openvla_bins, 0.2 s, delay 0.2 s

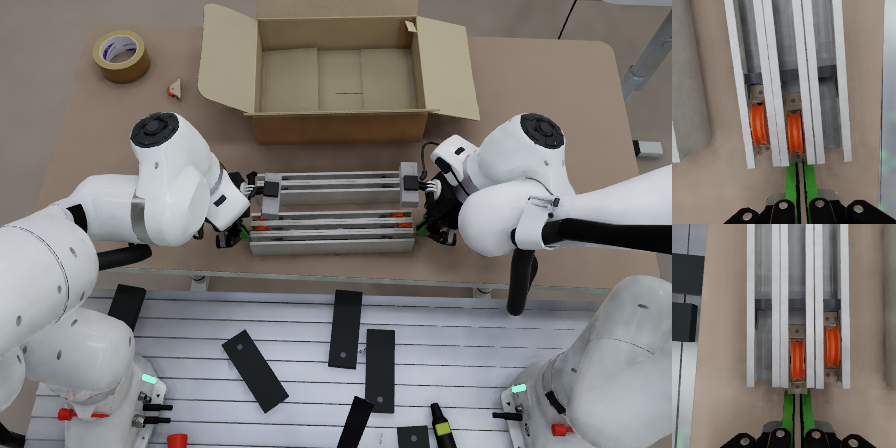R 165 10 1098, -36 41 84, -2 -90 43, 7. L -177 15 1090, 20 42 88, 2 90 -44, 7. Camera 1026, 0 -43 -90

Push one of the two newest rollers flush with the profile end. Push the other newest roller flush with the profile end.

123 129 128 128 128 128 19 132 128 128 128 128 128 20
